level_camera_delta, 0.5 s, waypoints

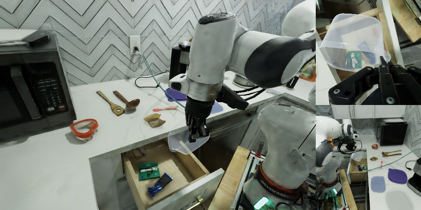R 130 350 357, 4 100 3, 17 2 -99, 5. Camera 468, 3 54 84, 100 -5 0

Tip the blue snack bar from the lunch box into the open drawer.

R500500500500500501495
